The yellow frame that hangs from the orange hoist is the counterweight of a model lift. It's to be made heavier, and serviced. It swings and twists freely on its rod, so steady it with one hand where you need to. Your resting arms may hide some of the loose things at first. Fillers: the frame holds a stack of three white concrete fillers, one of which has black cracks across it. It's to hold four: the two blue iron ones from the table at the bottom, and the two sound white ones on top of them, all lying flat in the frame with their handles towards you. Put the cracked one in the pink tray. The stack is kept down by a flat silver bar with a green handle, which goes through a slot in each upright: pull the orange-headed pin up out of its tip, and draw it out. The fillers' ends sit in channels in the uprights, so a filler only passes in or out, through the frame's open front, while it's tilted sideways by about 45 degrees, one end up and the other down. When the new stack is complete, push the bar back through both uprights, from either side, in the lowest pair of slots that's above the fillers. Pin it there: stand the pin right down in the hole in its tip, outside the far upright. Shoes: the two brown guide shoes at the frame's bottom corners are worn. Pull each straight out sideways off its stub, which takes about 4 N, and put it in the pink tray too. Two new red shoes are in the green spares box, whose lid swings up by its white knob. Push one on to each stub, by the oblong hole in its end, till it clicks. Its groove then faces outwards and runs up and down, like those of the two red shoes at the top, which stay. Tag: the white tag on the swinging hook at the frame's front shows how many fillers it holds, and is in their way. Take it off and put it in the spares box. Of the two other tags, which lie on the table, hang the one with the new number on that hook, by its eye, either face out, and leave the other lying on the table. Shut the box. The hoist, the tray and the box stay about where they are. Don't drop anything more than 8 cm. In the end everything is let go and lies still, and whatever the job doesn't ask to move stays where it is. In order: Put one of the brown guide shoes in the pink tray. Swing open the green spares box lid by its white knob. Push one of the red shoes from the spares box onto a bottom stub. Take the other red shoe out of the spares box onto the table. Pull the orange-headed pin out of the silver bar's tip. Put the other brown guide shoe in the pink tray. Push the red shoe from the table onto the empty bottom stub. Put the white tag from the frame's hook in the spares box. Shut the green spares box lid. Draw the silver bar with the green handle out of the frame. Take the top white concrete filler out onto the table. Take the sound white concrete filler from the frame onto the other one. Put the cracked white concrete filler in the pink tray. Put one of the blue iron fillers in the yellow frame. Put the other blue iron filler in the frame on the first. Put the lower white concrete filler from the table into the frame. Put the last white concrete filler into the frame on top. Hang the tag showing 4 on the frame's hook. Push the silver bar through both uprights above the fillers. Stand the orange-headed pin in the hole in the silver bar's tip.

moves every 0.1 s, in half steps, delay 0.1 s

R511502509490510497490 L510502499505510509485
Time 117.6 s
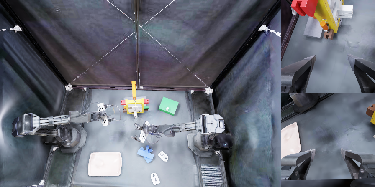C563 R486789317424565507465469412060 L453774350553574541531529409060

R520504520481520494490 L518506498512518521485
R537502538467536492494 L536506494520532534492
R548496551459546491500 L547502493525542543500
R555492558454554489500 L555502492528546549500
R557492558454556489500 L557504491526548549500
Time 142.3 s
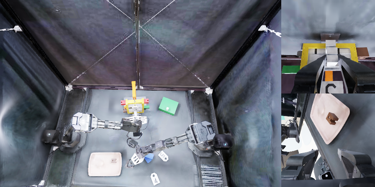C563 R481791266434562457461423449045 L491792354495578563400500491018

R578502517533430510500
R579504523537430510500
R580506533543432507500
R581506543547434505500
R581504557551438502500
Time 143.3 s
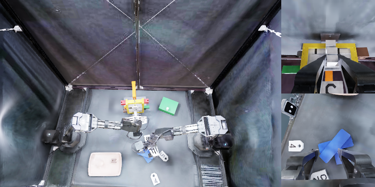C563 R513793285478591465538474411045 L491792354495578563400500491018

R575502626558462479500
R573500627556466478500
R573500629555468474500
R571500629555470472500
R569498629555470468500
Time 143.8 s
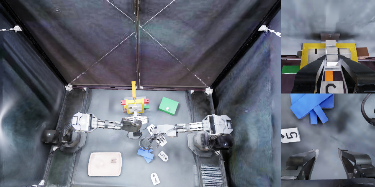C563 R529793315500600508564506424045 L491792354495578563400500491018

R567496629552470464500
R567496631552470460500
R568498633551472456500
R565500631549472450500
R563498628546472446500
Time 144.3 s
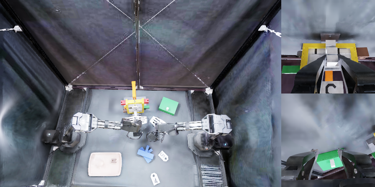C563 R539791340517588545582513444045 L491792354495578563400500491018

R555498608539476451500
R548500587531480458500
R534504550517490474500
R523508524508496483500
R517508508503500490500
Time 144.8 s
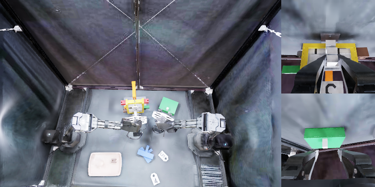C563 R546789359528568567591502460045 L491792354495578563400500491018

R517510504501500492500
R516510502499500494500
R516510502499502494500
R514510500499502494500
R514508500
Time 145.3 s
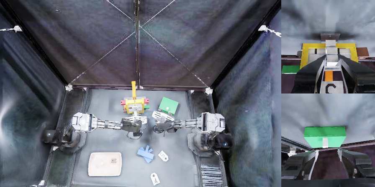C563 R547789359529568568592501460045 L491792354495578563400500491018

R514510500499502494500
R512510501
R512508503
R514510502
R512510501
R512508501
R512508503
R512508503
R514510502
R512508501
R512508503
R512508503
R514510502
R514510502
R512508501
R512508503
R512508503
R516514502
R518516502499502494500
R524528515499502494500
R529536527499504494500
R527532527500504496500
R527530523
R522530520
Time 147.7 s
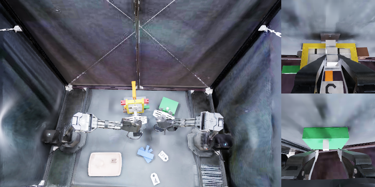C563 R549793363529568567592501460045 L491792354495578563400500491018

R524530517501502494500
R526526517501504494500
R524524513499504494500
R522522514499502494500
R521520510
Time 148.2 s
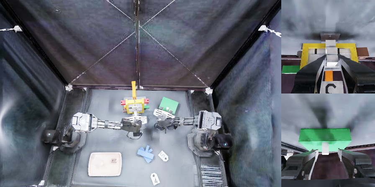C563 R550796366529568568592501460045 L491792354495578563400500491018

R517510504
R510502501
R510504501
R508504501
R508504501
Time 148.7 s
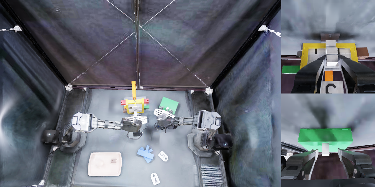C563 R551797367529568568592500460045 L491792354495578563400500491018

R508506501
R510506501
R508504503
R508504501
R510506501
R510506503
R510506501
R510506501
R510506501
R510506503
R510506501
R508504501
R508506501
R508506501
R508506501
R508504501
R508506501
R508504501
R508504501
R506502501
R506502501
R506502501
R510506501
R512506501
R510506501
R508504501
R508504499
R506504499
R506506499
R506504501
R506504501
R508504499
R508504499
R506504499
R506504499
R506504499
R506504501
R506504499
R506504499
R506504499
R504504500
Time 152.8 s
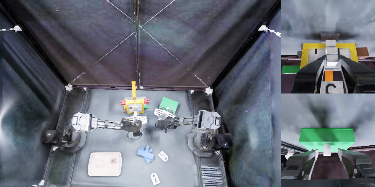C563 R552797367531567567591498460045 L491792354495578563400500491018

R504504500
R504504500
R504504500
R504504500
R504502500
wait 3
R502500500500500500495
R500500500500500502495
R500500500500500502492
R500498502500500500492
R500498502500500500492
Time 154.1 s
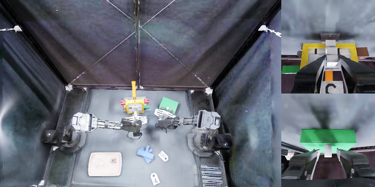C563 R552798367531567567591499460037 L491792354495578563400500491018

R500498502500500500492
R500498500500500500492
R498498500500500500492
R498498500500498500492
R498498500500500500492
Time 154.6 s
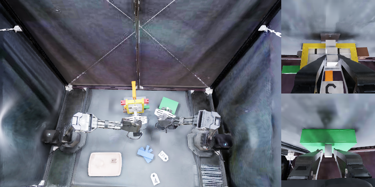C563 R552798367531567567591499459023 L491792354495578563400500491018

R498498500500500500492
R498498500500500500492
R498498500500500502493
R498498500500500502495
R500498500500500500495
